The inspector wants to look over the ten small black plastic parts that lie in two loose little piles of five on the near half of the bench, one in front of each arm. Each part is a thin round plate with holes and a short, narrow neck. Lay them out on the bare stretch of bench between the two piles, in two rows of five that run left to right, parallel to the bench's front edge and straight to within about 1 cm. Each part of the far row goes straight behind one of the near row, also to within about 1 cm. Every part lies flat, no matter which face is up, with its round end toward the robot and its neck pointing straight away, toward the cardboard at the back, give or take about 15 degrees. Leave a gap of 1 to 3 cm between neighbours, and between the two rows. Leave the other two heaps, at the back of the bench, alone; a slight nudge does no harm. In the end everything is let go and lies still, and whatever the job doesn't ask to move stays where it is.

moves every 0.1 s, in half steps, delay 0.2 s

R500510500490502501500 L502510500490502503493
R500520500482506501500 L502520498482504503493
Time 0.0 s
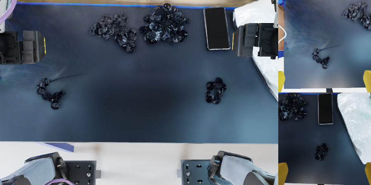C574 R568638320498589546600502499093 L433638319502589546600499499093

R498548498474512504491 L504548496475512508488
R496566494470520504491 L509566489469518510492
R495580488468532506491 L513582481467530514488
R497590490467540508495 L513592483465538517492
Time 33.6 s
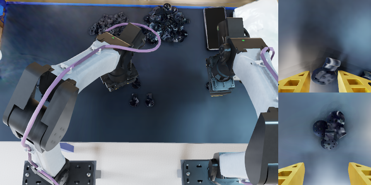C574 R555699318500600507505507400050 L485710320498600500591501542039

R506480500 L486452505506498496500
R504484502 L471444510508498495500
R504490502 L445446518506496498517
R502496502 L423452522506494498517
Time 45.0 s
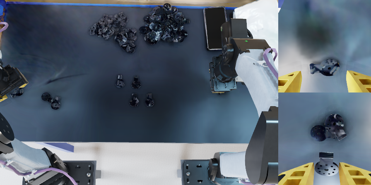C574 R556700318500600506501506400027 L403707314498600501580501560050

L506536494
L505530492
L502516496
L500504502500500502477
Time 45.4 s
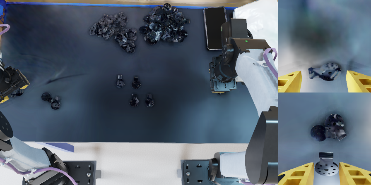C574 R556700318500600506501506400027 L404711313500600498580501560050

L500504502500500500477
L500502500500500500487
L500502498500500500489
L500502498500500500489
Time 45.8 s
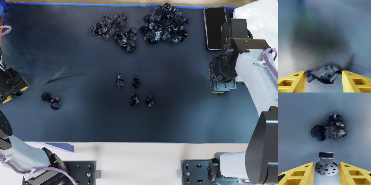C574 R556700318500600506501506400027 L404711313500600499580501560039

L502502498500500500489
L502484498502500502490
L502466498504500504490
L500436498508500505490
L500406500513500509490
L500412498513500507490
L500432498508500505490
L500458498
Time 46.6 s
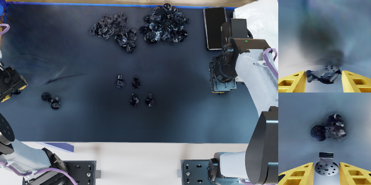C574 R556700318500600506501506400027 L404705313497600504580500560039

L502468498
L500468500
L500468500
L498470502
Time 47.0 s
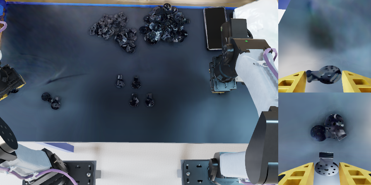C574 R556700318500600506501506400027 L404703313497600504580500560039

L498476502
L500486500
hold
hold
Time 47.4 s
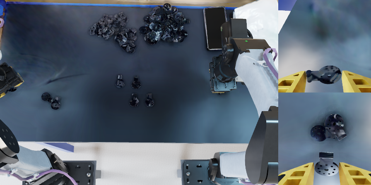C574 R556700318500600506501506400027 L404699313496600505580500560039

hold
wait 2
R500500498500468496490 L511502507
R500500498500436494490 L521502514500502500490
R492500503500426494490 L531502518500506500490
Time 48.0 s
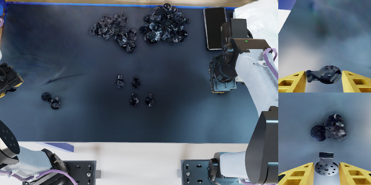C574 R556700318500600506508506401027 L405699313496600505581500559039

R484500505500430494490 L536502519500508500490
R461500515500434496490 L533502518500510500490
R441498522502438496490 L533502516500512500490
R422496528504438498490 L533502514500516500490
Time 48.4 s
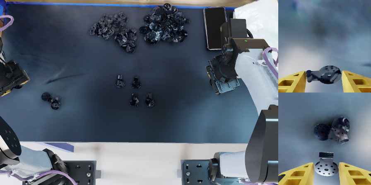C574 R555701317499600505535505406027 L409699316496600505585501553039

R416496526504442498490 L535502513500522500490
R413496522502444498490 L537502513500530500490
R411496521502446498490 L537502511500536500490
R411498515502446498490 L537502511500542502490
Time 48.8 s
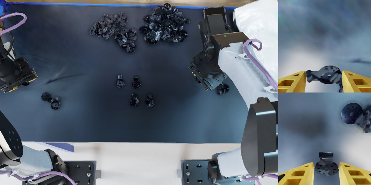C574 R541701321498600505565505424027 L416699319497600506591501542039

R410498507502446498490 L539502509500548502490
R412498501502446498490 L539502509500552502490
R412498497502448498490 L539504507498552502490
R411498493502448498490 L538506505498554502490
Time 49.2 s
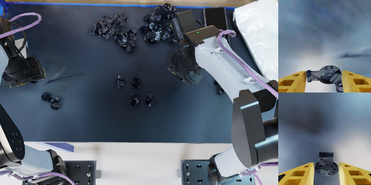C574 R527701323497600505583505445027 L421699321497600506598502520039

R411498489502446498490 L538506503498554502490
R425504486500446496490 L538506503498554502490
R437512485498446496490 L538506501498554502490
R459526485496446494490 L540506499498554502490
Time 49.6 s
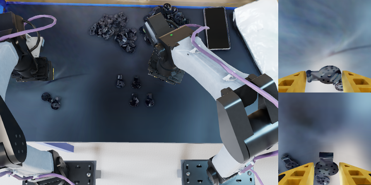C574 R515701322496600506594506466027 L426699322497600507600503496039

R471536488495446492490 L540506499498554502490
R479546492494460494490 L540506497498554502490
R484552497496474494490 L540506497498554502490
R488536501498484496490 L540506495498554502490
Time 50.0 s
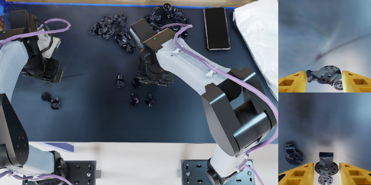C574 R511707320499600501599501489027 L432699323498600507595504470039

R488518501500490500490 L540508493498554500490
R490504499502492500490 L539508491498554500490
R490502499502494500490 L539508491498554500490
R492502497 L541508489498554500490
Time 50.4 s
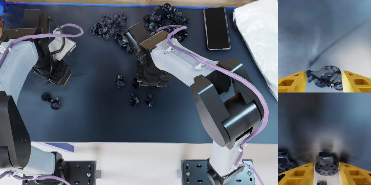C574 R511711320500600499600500494027 L438699324498600508584506445039

R492500497 L541510487498554500490
R492502497 L541510487498554500490
R496502498 L541510485496554502490
L541512485496554502490
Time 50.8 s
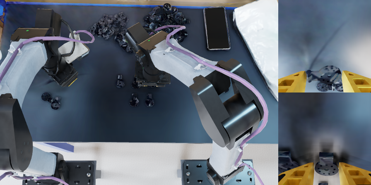C574 R510711320500600499600500496027 L445698324499600508563507423039

L541512483496554502490
L539512481496550500490
L537512481496548500490
R502500500500500500514 L537512479496546500490
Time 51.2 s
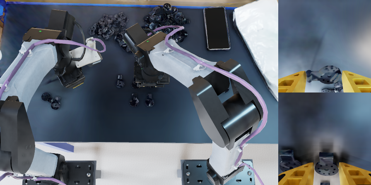C574 R510711320500600499600500496027 L450698324500600508544508410039

R502498500502500500512 L538512477496544500490
R500478500504500502509 L538512475496538500490
R502458500506500504500 L538512475496534500490
R525450506506498504500 L552512470496530500490
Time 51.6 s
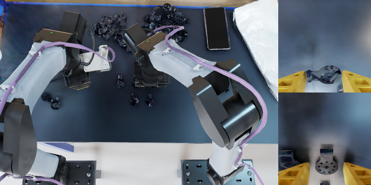C574 R510711320500600500600500496038 L457698323501600508521508402039

R547444513508494505500 L567512463496528498490
R571448513508484503523 L577512454496524498490
R593460511504476500523 L577512450496518498490
R600474499502462496513 L572518447494510498490
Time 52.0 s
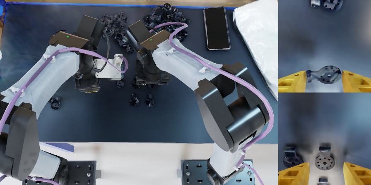C574 R513706323497600504600503499048 L467698319502600508505508400039

R600482493500452494500 L568526445494504498490
R597482487500444496500 L558540446492498501490
R595478487502442496500 L550552450490494501490
R593478483502440496500 L532566472490490503490
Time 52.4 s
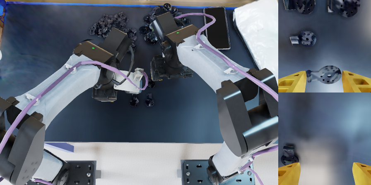C574 R528705325498600505599501517061 L479699311502600506494506400039

R593480479502440496500 L517580487488488505490
R590482473502438496500 L506570494490488505490
R592484469500438496500 L502550496492490503490
R588482463500440496500 L502532496496494498490
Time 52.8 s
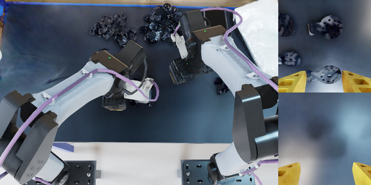C574 R543703325499600506591498541061 L482706308500600502495502400039

R585482462500442496500 L502528496496494498490
R583484452500450496500 L502528494496494500490
R580486448500456496500 L501528492496494500490
R568472449502466496500 L499524492494496500490
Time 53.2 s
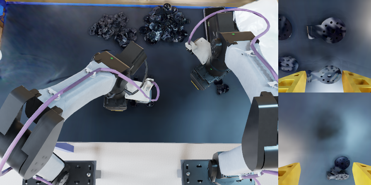C574 R557702322500600507578495563061 L483707309500600503496503400039

R557458452504474498500 L502516494
R531464464502482500500 L504506498
R512478469498488500500 L504502498
R498492474496492502500
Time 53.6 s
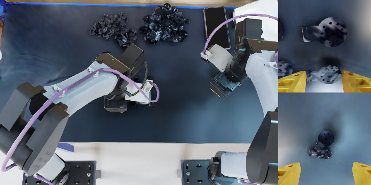C574 R568697318502599511569491572061 L482710308499600501498501400039

R498496478
R499496480 L500500498500500500514
R499496480 L498500498500500500512
R499496482 L498480498502500498509
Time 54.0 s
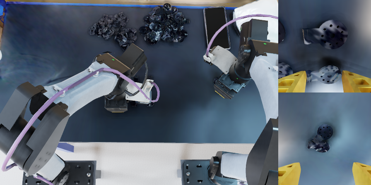C574 R568697317502599510566491575061 L483710308500600501498501400041

R499496488 L500458500506500496500
R498498494 L479450508508502495500
L457442515508502495500
L431448519508506497507
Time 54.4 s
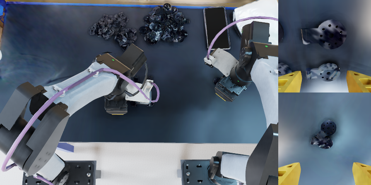C574 R568696315502600509566492574061 L483709308501600502498502400051

L413462516504512502507
L406472505500520504500
L408476499500526504500
L407474495500528504500
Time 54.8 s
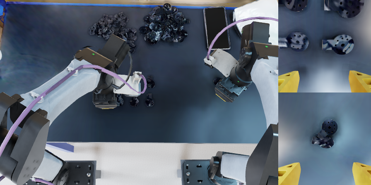C574 R568696315502600509566492574061 L472704313503600506500506400057

L409474491502530504500
L411474487502530504500
L410476479500532506500
L412478474500532506500
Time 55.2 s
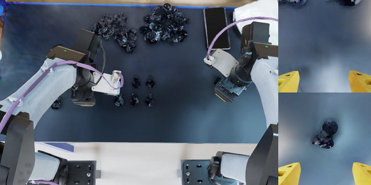C574 R568696315502600509566492575061 L456703314502600507492507401057

L415480468498530506500
L442482470498526504500
L450482470498524504500
L454484469498520504500
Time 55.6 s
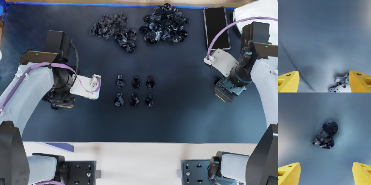C574 R568696315502600509566492575061 L444702312501600507485507401057

L451484466498516504500
L462484469498514504500
L472478472498514504500
L478474474498512502500
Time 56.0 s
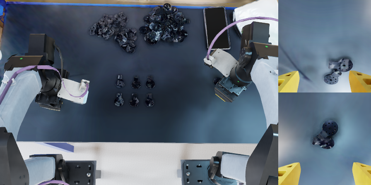C574 R568696315502600509566492575061 L438701310500600508480508402057

L480472473498510502500
L482472475500508502500
L484472477500508502500
L484472477500508502500
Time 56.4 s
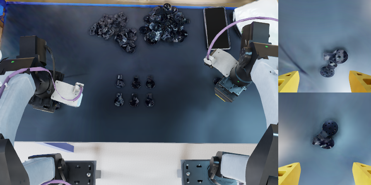C574 R568696315502600509566492575061 L435699309500600508478508403057

L484472477500508502500
L489476481500506502500
L495478482498506502500
L497482486498506502500
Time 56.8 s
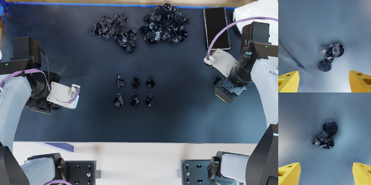C574 R568696315502600509566492575061 L433698308500600510477509403057

L497482486
L497482488
L497482488
L497484490
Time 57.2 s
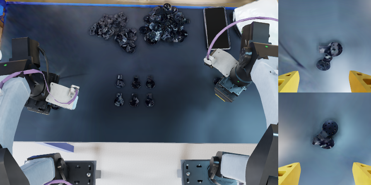C574 R568696315502600509566492574061 L433697307500600509476508403057

L496488496
L496492500
L494494504
L496496504
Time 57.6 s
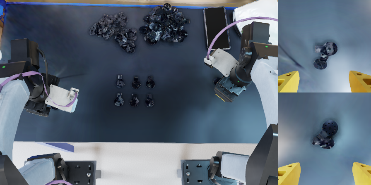C574 R568696315502600509566492574061 L433696306500600508474508404057

L496498502
hold
hold
R496528500494500500500 L504530500496502500500
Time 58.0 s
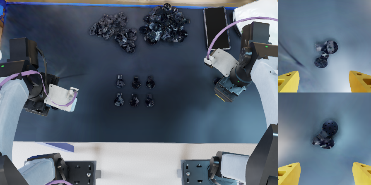C574 R568697315502600509567492574061 L433695306500600508474508404057

R492558501490500501500 L508558497490504499500
R492582501486500503500 L508582497486504499500
R494592502484500503500 L508600497484504499500
R496570506490500501500 L506582504490504499500
R497548512494498500500 L505562510
R497528510 L505538510
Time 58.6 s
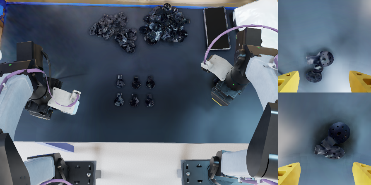C574 R568709313500600500568500574061 L433706304501600499474499403057

R496518506 L504530506
R496514504 L506526500
R496512500 L506524498
R496512500 L506524494
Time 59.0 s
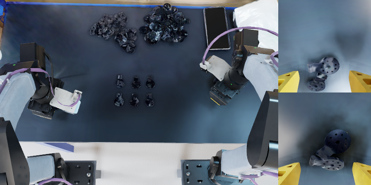C574 R568710315500600501568499573061 L433708306500600501474501403057

R496512498 L506524494
R496510498 L506520494
R496504500 L504512500
R496502502500498500467 L502504502500500500471
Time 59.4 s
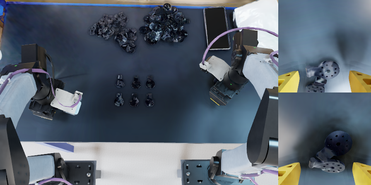C574 R568712314500600500568500574061 L434710305501600500473500404057

R496502502500498500467 L500502502500500500470
R496502498498498500482 L500500500500500500483
R496502498498498500488 L500500498498500500489
R498502498500498500488 L500500498498500500489
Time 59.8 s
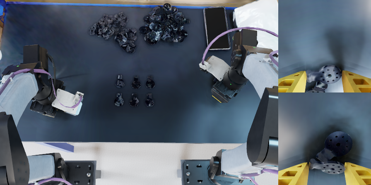C574 R568712315500600500568500574040 L434711305501600500473500404039

R498502498500498500488 L500500498498500500489
R498484500502498500490 L500482498502500500490
R498466500506498500490 L500464500506500502490
R498436500510498499490 L500434500510500501490
R498408500514500499490 L500406500514500503490
R498418502514500499490 L500418498510498501490
R498444500508500499490 L501446492
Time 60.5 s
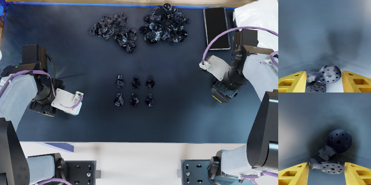C574 R568707315501600503567497574040 L434706306500600505472505404039

R497474492 L501476482
R497484490 L501484484
R498484496 L499484488
R500484498 L499482492
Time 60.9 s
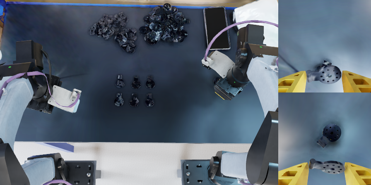C574 R568702315501600506567495574040 L434701306500600507472507404039

R500484502 L500484496
R500486504 L498486500
R500488504 L500490500
R500494502 L500496500
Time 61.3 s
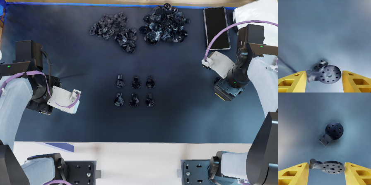C574 R568701315501600506567495574040 L434699306500600506472506404039

hold
hold
hold
R500500500500540502490 L511500513
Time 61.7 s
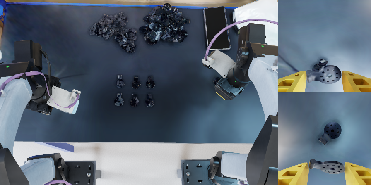C574 R568700315501600506567495574040 L434699305500600506472506404039

R500500500500582506490 L522500524502496500490
R500500500503614508490 L543502541500492498490
R500500502503632508490 L558510550498486496490
R502500502503640508490 L568516553496480496490
R502502502501646510490 L572516551498474496490
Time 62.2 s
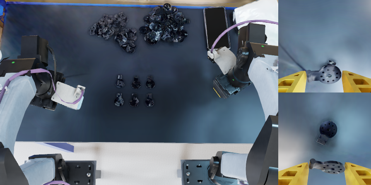C574 R567700314501600506592497539040 L440697310500600507473507404039

R488502503501622508490 L574514551500472496490
R476502506500598506490 L576512549502470496490
R450502508500578506490 L577514544502470496490
R432504509500570506490 L579516540502470496490
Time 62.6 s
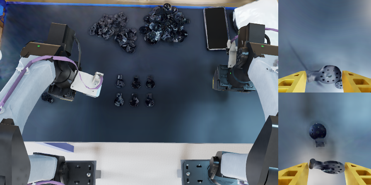C574 R565700314501600506598501479040 L452698316501600506481506402039

R422504508500566506490 L581524536500472496490
R420506504498566506490 L583530534498474498490
R422506500498568504490 L566544527496480498490
R422508498498568504490 L550554522496484500490
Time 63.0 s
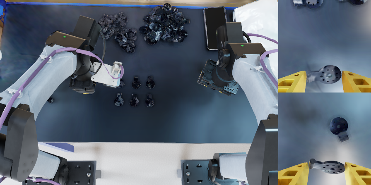C574 R550700314499600507586505450040 L466699321501600504492504400039

R423510492496568504490 L525566516494488500490
R425512488496568504490 L515572517496492502490
R427512483496568502490 L511556517
R426514479494568502490 L511540515
